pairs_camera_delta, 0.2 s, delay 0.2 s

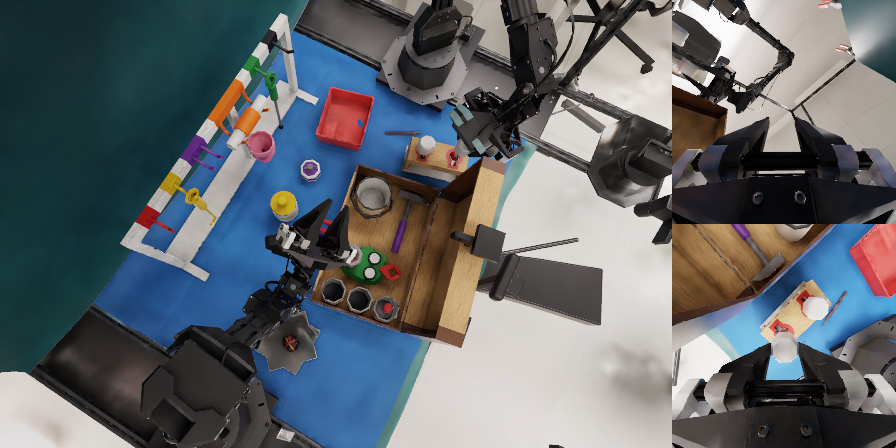R 277 -167 824, -25 27 93, -53 -84 10, 36. L 0 -29 694, 44 -87 -21, -76 -25 -59, 35. Camera 891, 0 -25 -97

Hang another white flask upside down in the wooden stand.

R: position x=-1 y=-1 z=+8 rotation rx=-4.4 ry=+0.7 rz=+0.2 grip=-13 | L: position x=+0 y=+0 z=+0 grip=+1
